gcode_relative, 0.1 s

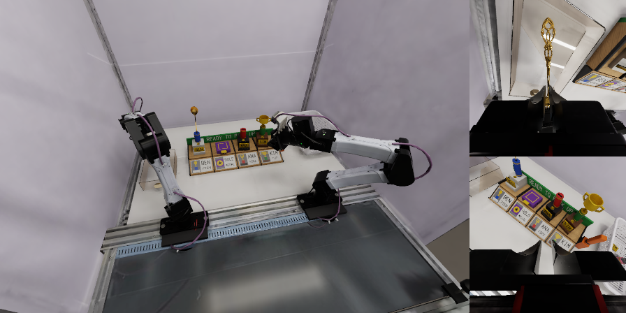R 224 -123 205, 78 51 -36, 59 -79 18, 24. L 313 427 106, 23 -8 -97, 36 -92 16, 7. Camera -432 176 756, 72 -14 -68, -19 -98 0

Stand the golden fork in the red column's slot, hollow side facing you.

T1 G91 G1 X0.4 Y16.9 Z-2.6 A-0.2 B-3.4 C3.2 S23.9
T2 G91 G1 X-2.5 Y-22.4 Z6.7 A-5.5 B2.7 C0.7 S0.0
